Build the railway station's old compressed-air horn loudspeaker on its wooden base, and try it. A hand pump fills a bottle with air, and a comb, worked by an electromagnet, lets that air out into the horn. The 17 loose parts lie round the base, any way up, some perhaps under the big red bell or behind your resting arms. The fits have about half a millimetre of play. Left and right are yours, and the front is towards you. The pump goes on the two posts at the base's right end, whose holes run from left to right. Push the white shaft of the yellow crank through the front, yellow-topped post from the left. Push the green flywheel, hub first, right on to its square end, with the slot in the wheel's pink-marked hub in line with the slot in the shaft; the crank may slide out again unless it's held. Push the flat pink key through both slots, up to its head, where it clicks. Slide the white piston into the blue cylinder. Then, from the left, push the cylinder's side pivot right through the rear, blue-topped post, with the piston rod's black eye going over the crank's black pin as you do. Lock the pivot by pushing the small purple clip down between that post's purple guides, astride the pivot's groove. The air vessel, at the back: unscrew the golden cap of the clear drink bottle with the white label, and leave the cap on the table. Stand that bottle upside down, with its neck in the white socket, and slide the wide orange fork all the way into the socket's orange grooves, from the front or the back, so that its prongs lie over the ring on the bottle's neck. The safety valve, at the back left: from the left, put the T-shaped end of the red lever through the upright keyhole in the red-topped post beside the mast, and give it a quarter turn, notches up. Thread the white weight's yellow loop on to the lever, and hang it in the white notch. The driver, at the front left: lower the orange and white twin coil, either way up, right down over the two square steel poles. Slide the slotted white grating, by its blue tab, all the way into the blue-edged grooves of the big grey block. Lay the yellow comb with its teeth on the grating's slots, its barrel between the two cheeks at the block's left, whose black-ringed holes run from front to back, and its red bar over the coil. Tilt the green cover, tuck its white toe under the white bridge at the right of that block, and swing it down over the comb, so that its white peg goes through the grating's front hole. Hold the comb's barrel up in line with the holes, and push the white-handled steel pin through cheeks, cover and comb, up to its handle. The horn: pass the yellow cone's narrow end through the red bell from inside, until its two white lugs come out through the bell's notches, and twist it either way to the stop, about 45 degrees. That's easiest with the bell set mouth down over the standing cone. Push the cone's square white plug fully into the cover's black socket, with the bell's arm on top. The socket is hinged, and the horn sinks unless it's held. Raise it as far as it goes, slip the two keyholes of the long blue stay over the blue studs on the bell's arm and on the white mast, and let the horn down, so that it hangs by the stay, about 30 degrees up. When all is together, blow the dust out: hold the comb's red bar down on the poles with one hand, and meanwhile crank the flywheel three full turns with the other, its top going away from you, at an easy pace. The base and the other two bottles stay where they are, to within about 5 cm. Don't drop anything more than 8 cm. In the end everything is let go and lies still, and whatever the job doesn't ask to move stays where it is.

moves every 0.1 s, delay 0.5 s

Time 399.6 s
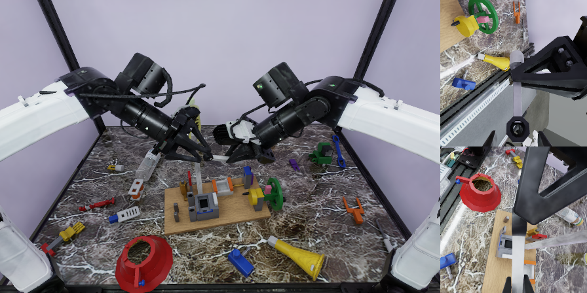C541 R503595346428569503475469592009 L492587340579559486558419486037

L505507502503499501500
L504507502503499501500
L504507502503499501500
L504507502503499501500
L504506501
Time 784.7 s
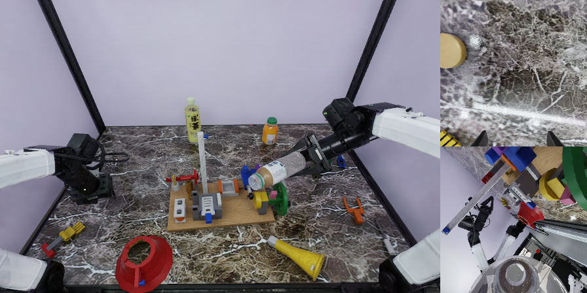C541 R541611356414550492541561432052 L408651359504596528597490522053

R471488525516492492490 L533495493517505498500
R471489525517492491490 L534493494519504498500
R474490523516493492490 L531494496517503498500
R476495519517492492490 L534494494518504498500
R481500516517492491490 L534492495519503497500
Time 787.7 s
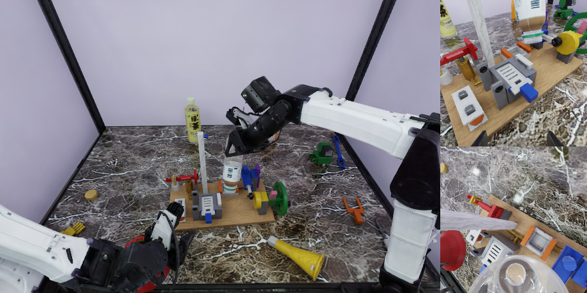C541 R508616373448582522576533557052 L477640330547538580586502449053

R493487514516498504490
R494491512513499504490
R494493509512499504490
R493488509511500505490
R493489509510500505490
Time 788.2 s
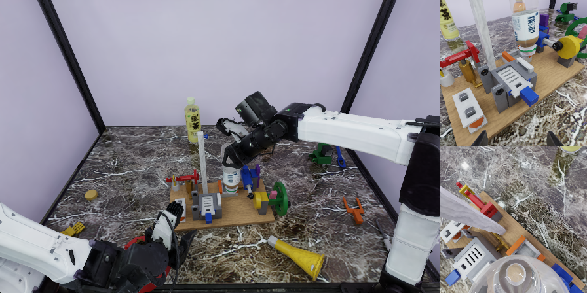C541 R506622374450580533566511575052 L477640330546535581587502450053

R494488509509501505490
R495489508508501505490
R496488508507501505490
R496488507507501505490
R496487507507501504490
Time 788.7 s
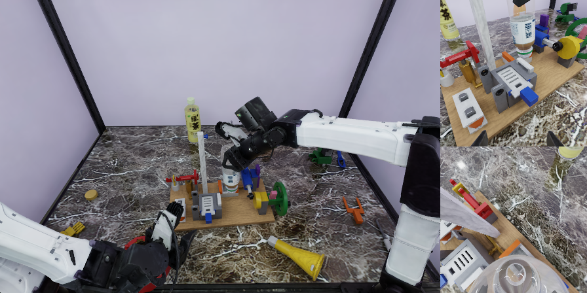C541 R505625375450578537564505577052 L477640330546535581587502450053

R496487507507501504490
R496487506506501504490
R496488506506501504490
R497488505505501504490
R497491504504500503490
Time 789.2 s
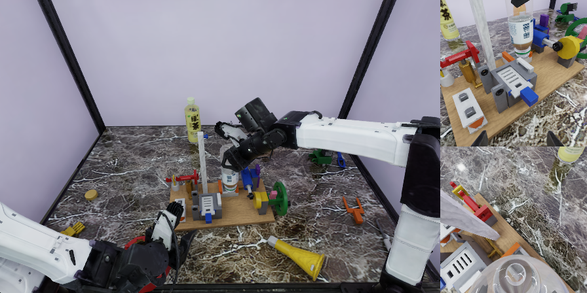C541 R505625375449577538563504577052 L477640330546535581587502450053

R498495502
hold
R500503499
R500503499
R500503499
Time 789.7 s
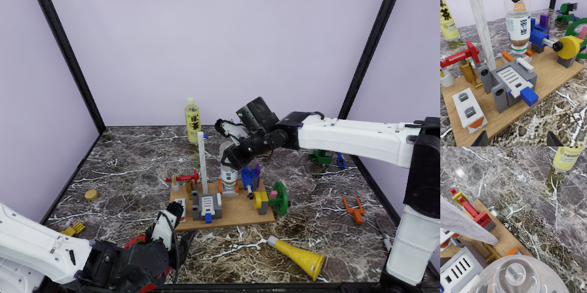C541 R504622377447574542564502577052 L477640330546535581587502450053

R500502499
R500502499
R501502499
R501502500
R501502500
R501502500
R501504502499501499490
R502507504
R502507504
R502509504498501498490
R501511503498501498490
R500511503498501498490
R500511503498501498490
R500511503498501498490
R500511503498501498490
R500511503498501498490
R500510503498501498490
R501506503
R501501502
R501497502
R501495502
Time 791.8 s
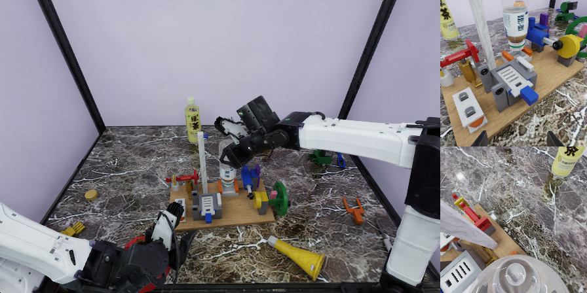C541 R504622377446573543564502577052 L477640330546536581586502450053

R500495502
R500496502
R500496502
R501498501
hold
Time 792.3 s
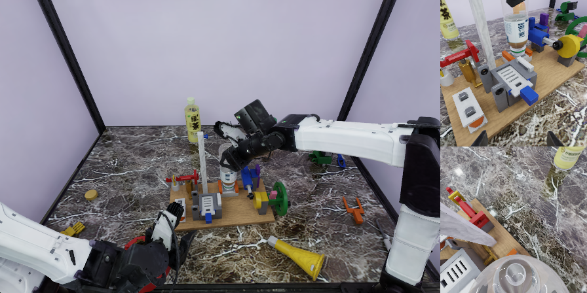C541 R504625377448575541564502577052 L477640330546536581586502450053

hold
hold
hold
R499498498
R498496497
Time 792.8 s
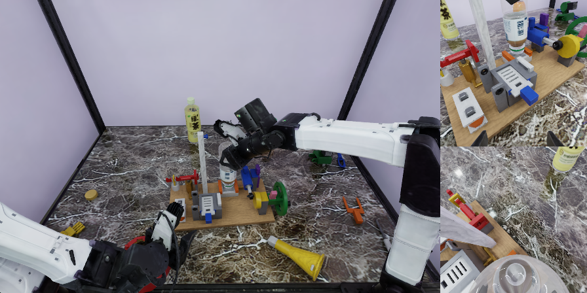C541 R504624378448574542564502577052 L477640330546536581586502450053

R498496496501500500490
R498496495503499501490
R498497493505499502490
R498497491506499502490
R498497492505499502490
R497494493505499502490
R497493495504499503490
R497493495504498503490
R497493495503498503490
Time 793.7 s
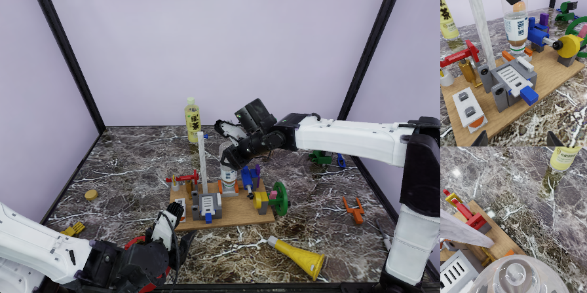C541 R504625378449574543565501576052 L477640330546536581586502450053

R497492495503498502490
R497492494503498502490
R497492495503498502490
R497495496
R498498499
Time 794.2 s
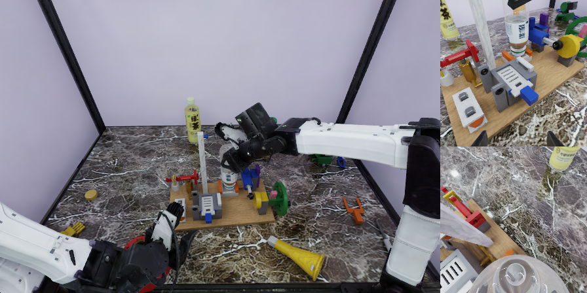C541 R504626377449573545565499576052 L477640330546536581586502450053

hold
R500503500
R501503500
R501503500
R501503500
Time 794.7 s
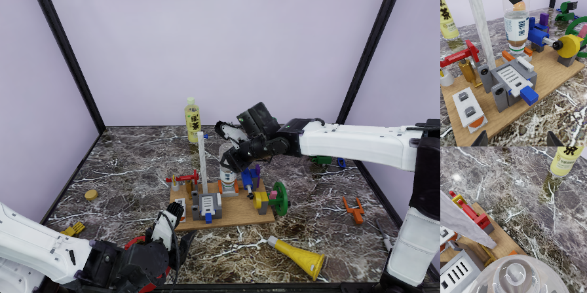C541 R504623376446571546564499576052 L477640330546536581586502450053

R501503500
R500502500
R500502500
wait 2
R501503502
R502505504499501499490
R502506504
R501508503
R500509503498501498490
R500511503
R499512503498501498490
R499514503497501498490
R499514503497501498490
R499514504497501498490
R499514504497500498490
R499513504498500498490
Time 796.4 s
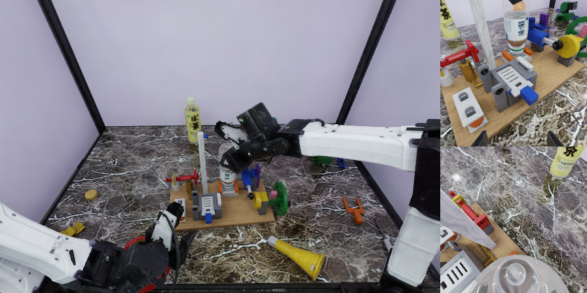C541 R504624376447571546564498577052 L477640330546536581586502450053

R499511504
R499509503
R499508503
R499507503
R499507503
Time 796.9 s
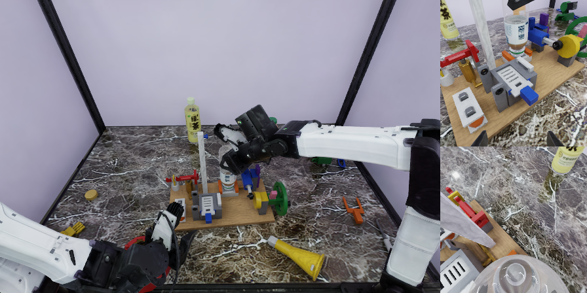C541 R504626376448572545564498577052 L477640330546536581586502450053

R500503503
R500500503
R501497503
R501497503
R501497503
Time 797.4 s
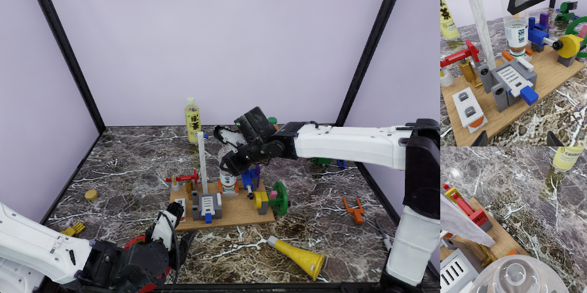C541 R503628376448573544564498577052 L477640330546536581586502450053

R500497502
R500497501
hold
hold
hold
hold
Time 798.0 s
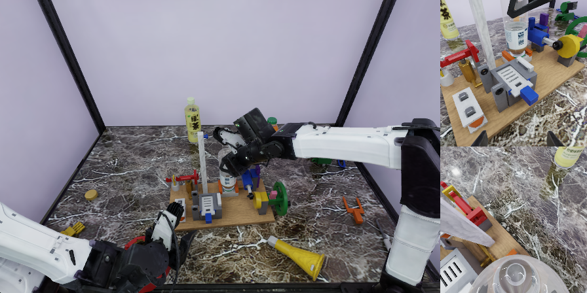C541 R503629377449574544564499577052 L477640330546536581586502450053

R500500499
R500502499
R501504499
R501506498501500501490
R502508498
R502511497502500502490
R502509497502500503490
R502507497502500503490
R502505498
R501504498
R501504498
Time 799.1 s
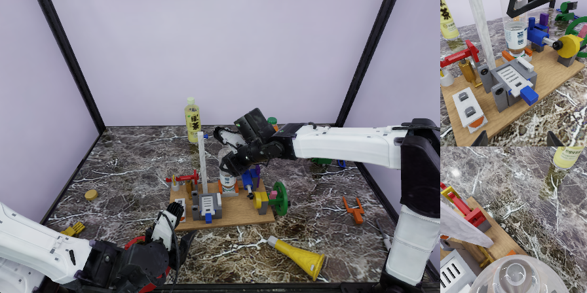C541 R503630377448573544564499577052 L477640330546536581586502450053

R501504498
R501504498
R501504498
R500504499
R500504499
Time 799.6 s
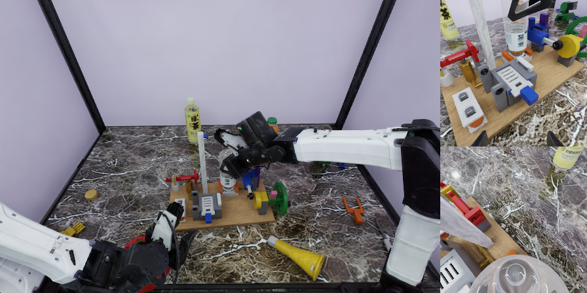C541 R504631377447572545564499577052 L477640330546536581586502450053

R500504499
R500504499
R500504499
R500504499
R500504499
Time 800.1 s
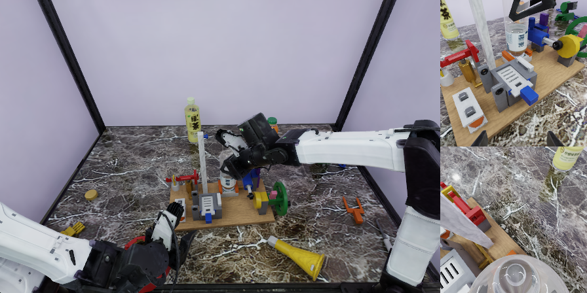C541 R504631377446570546564499577052 L477640330546536581586502450053

R500504499
R500504499
R500504499
R500505499
R500504499
R500504499
R500504499
R500504499
R500504499
R500504499
R500504499
R500504499
R500504499
R500504499
R500504499
R500503499
R500503499
R501501499499500500490
R501499499
R499499497
R498500494499499500490
R498500495
R500502498
R501504500499501499490
R501505501
R501505500
R501505500
R500505499
R500505499
R500505499
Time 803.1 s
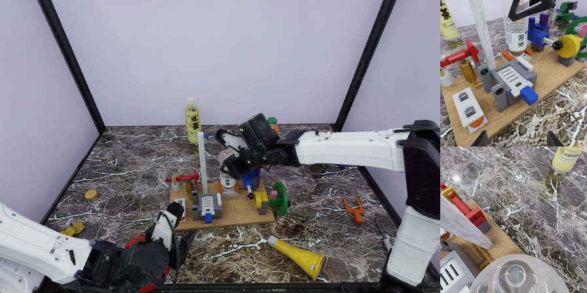C541 R504631377446570547564499576052 L477640330546536581586502450053

R500505499
R500505499
R500505499
R500505499
R500505499
R500505498
R500505499
R500505498
R501504499
R500503499
R501503499499500499514
R500503499499500499514
R501503498499500499511
R501494498
R500485499
R500484500502500503500
R500484500502500503500
R500484500502500502500
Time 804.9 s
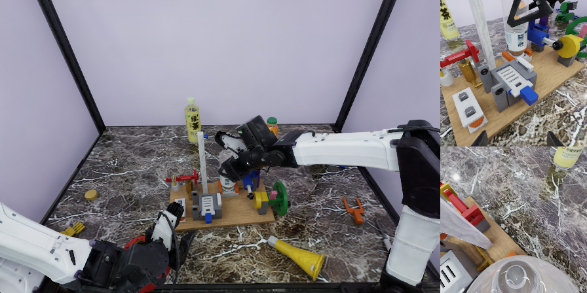C541 R504635377447572545565499576063 L477640330546536581586502450053

R501483498
R503485497
R508484494
R513482490
R519478484
R524476480
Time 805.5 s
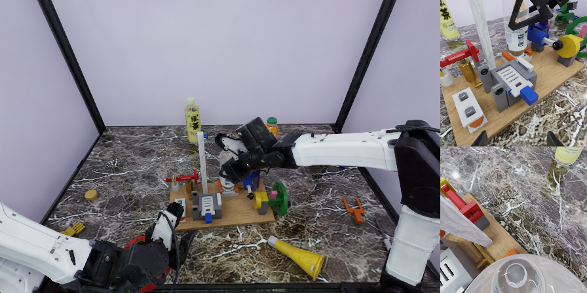C541 R504634377447571546565499576063 L477640330546536581586502450053

R523484481
R519493484497500497500
R512505489497500496500
R507515493496500496500
R505517496496500496500
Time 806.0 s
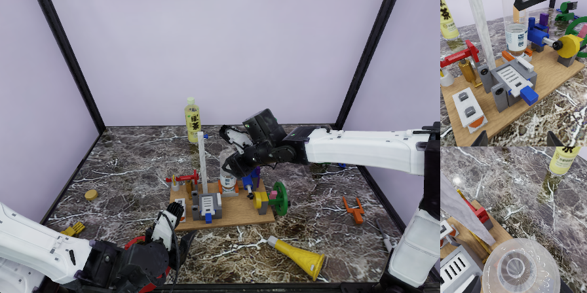C541 R507624374445568548565499576063 L477640330546536581586502450053

R504514498497500497500
R502511498498500497500
R502511498498500498500
R502510499498500498500
R501509499
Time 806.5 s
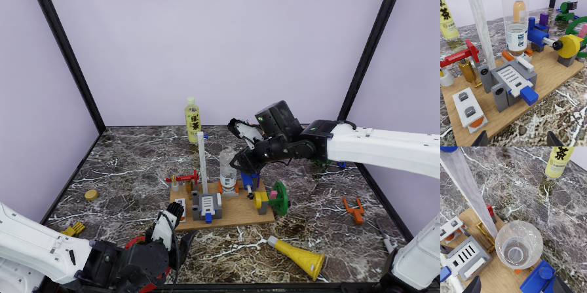C541 R512617370444568548565499576063 L477640330546536581586502450053

R500505500
R499503501
R499503501
R499503501
R499503501
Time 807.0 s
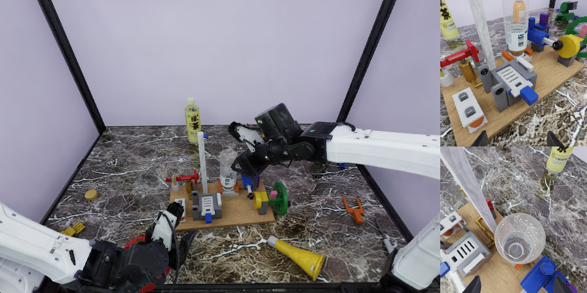C541 R513619369445569547565499576063 L477640330546536581586502450053

R499503501
R499503501
hold
hold
hold
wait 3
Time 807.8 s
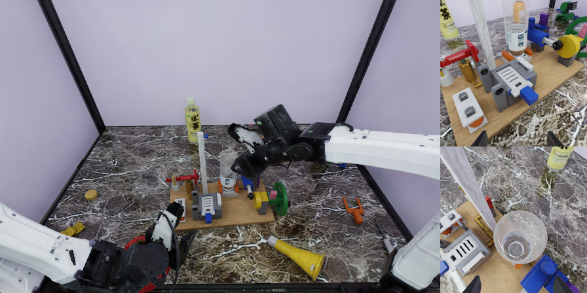C541 R513621369446570546565499576063 L477640330546536581586502450053

hold
R507499498499502500472 L498492500
R515498496499504499472 L496484501
R529499492497508499482 L493470502498500501500
R542497487496512498500 L490461503497499502500
R547492487496514499500 L488463503496500504500
R549489488497515499500 L485468504495499506500
R550493488496516498500 L481476506495499509500
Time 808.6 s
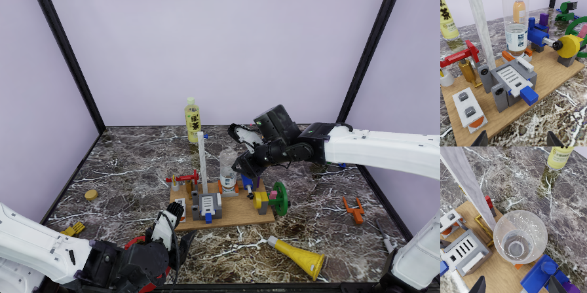C541 R513621369446571546565500576037 L477639330546535581586502450053

R554500487494516497500 L481475506494499510500
R542502490495512497500 L484485504495499509500
R542501489495513497500 L485483504495499508500
R543501487495513497500 L484482504495499508500
R550502484494515496500 L483474505494499508500
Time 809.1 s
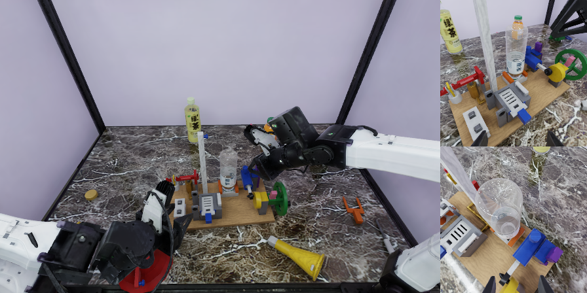C541 R525620365452573549573502568037 L476621330549534581586496450053

R541501488496512497500 L486478504495499505500
R542502487496512497500 L481482505494498505500
R544506486494513496500 L477489506492498507500
R550509484493514495500 L473486509490497508500
R553511483493515496500 L466487511488497507500
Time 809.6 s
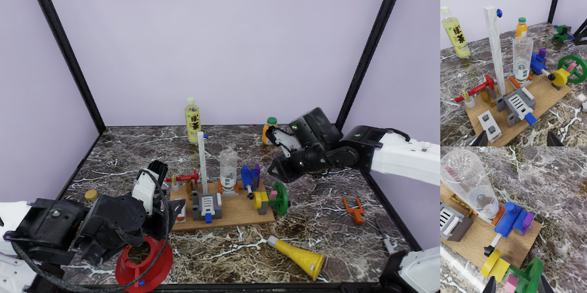C541 R539620361461577551583504556037 L473608332546539580587498450053

R552516482494515496500 L459496512485497507500
R550521482493514496500 L454507512483497509500
R547524482493513496500 L453513511482498509500
R545525483493513496500 L455513510481500509500
R543527483494512496500 L455515509480501509500
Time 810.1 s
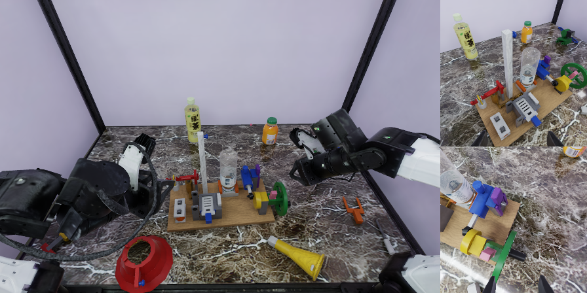C541 R553620357471580552590506542037 L467596335544544578588497453053

R530520486495508497500 L470513503484503508500
R530519486495508498500 L472513500484504507500
R531520486495508498500 L472513500483505507500
R538525484494510498500 L462511507482502507500
R528519486495506498500 L473509504485503505500
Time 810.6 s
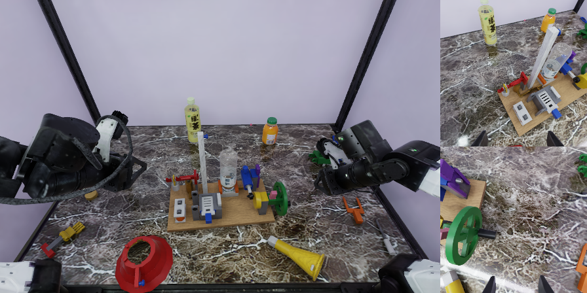C541 R571627352483584551597505525037 L450593343534558574592493462053

R526519486495505498500 L478515500485506504500
R527521485495504498500 L481524500483507504500
R534526483494507498500 L473527504482504504500
R536527483494507498500 L473531505484504504500
R530524486495505499500 L481532503486506502500
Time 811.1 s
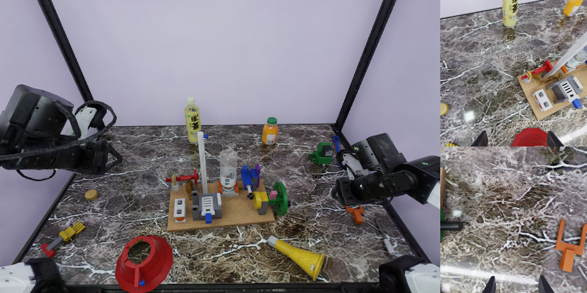C541 R585634349493587549600503508037 L434593348526570566595492470053

R525523489496503499500 L486532500488506501500
R517517493498501499500 L491533499489506501500
R511514498 L495528498491505500500
R507512501500498500500 L497523498493504499500
R506513503 L498519499494503499500
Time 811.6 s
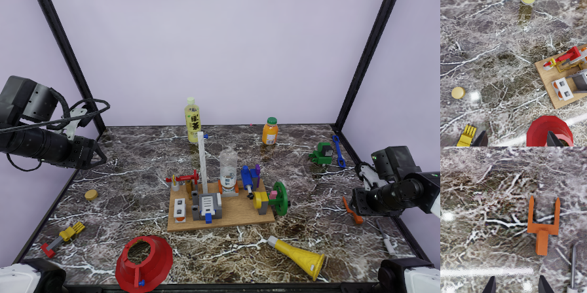C541 R598643344502590544600501493037 L422599352521581555596493474053

R504512503 L499517500495502498500
R503511503500498500500 L500516501495502498500
R502509502 L500514501495502498500
R501508503 L501512501496502498500
R500509503 L502510500497502498500
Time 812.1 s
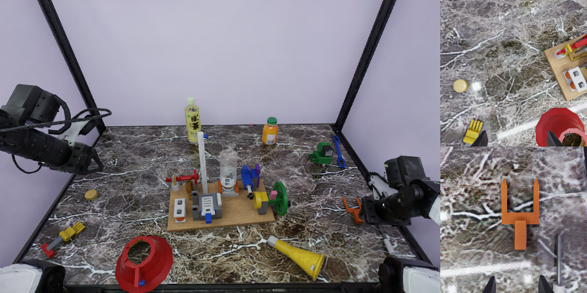C541 R605649341506591540599499487037 L417607353519586547596494472053

R499510503 L503509499497502498500
R499507502 L503509499497501498500
R499504502 L503509500497501498500
R499502501 L503508500498501498500
R498502500 L502505501
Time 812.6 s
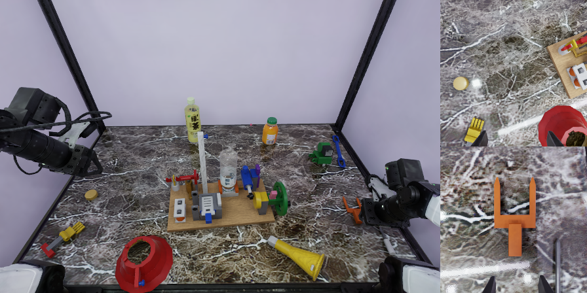C541 R607652342506592539599499487037 L416609353519587545596494472053

R498502499 L501502501
R498503498
R498502498
R499502499
hold
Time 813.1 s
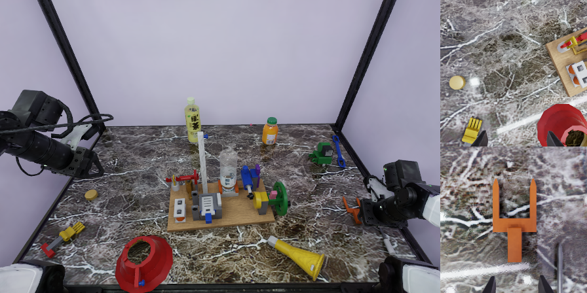C541 R607654343506592540599499487037 L416611353521588543595492471053

hold
hold
R499503501
R499506503
R500512505
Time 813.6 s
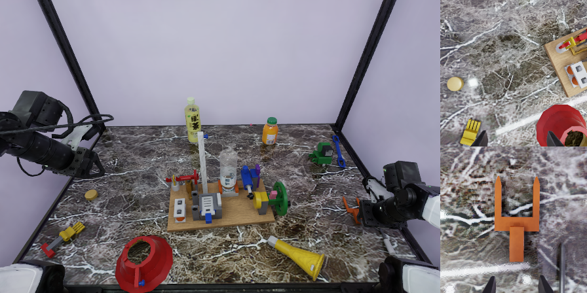C541 R607655343505592539599499489037 L417612353522588543595491470053

R500515507
R500515508502500500500
R500509508
R500506508503500499500
R500503510504500499500
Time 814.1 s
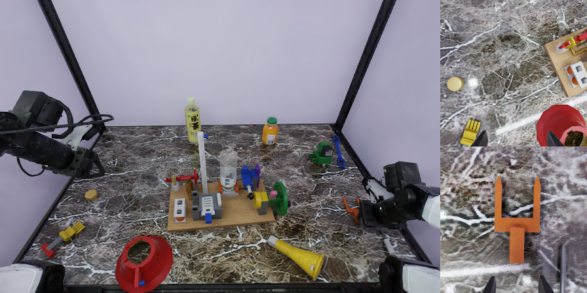C541 R607655343505592540599499489037 L417612353522588543595491470053

R500506508
R500508506
R500505506
R500504506
R500503506
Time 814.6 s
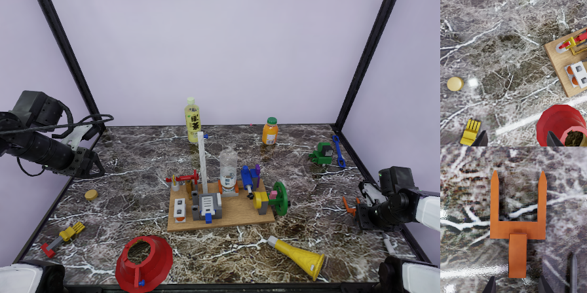C541 R607661344505592539599499489037 L417612353522588543595491470053

R500503504
R500502503
hold
hold
R498501499
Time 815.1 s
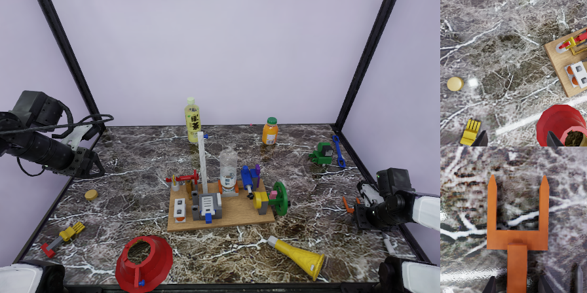C541 R607663346505591540599499489037 L417612353522588543595491470053

R498501499
R499501499
hold
hold
hold
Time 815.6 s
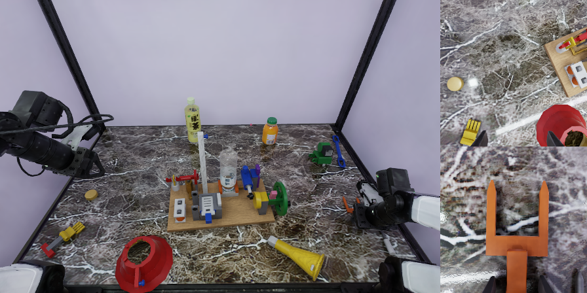C541 R607663347505591541599499489037 L417612353522588543595491470053

hold
hold
hold
R500501499499500500471
R500501499499500500470
R499501498499500501481
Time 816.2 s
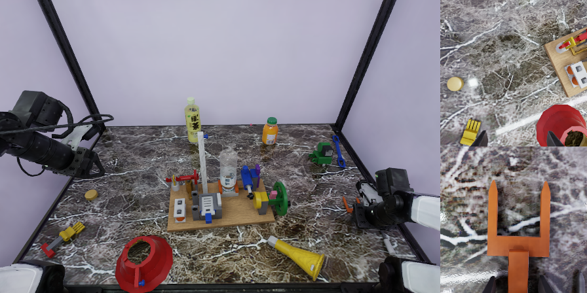C541 R607663347505591541599499489037 L417612353522588543595491470053

R498502498499500501492
R498501498499500501492
R498502498499500501492
R498501498
R498501498
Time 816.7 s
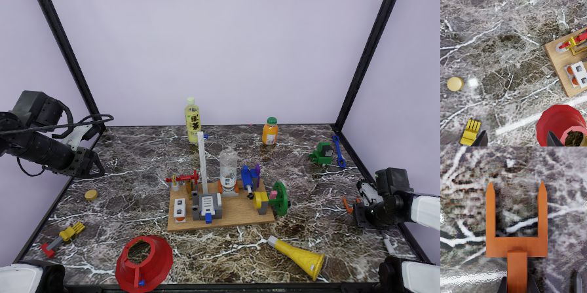C541 R607663347506591542599498488016 L417612353522588543595491470053

R498501498
R499501498
R499501498
R499501498
R499501498
R499501498
R499501498
R499501498
R499501498
R499501498
R499501499
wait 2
R498497499
R498492500
R496481502
R496469505500499500490
R488460520502498499490
R482454537505497497490
R477460548507497497490
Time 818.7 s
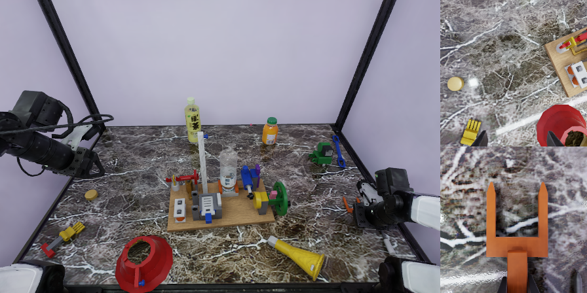C541 R607663347506591541599499488016 L417612353521588543595491470053

R479471549507500496490
R483478547508502496490
R484484550510502495490
R483487555512502495490
R482490559514501496490
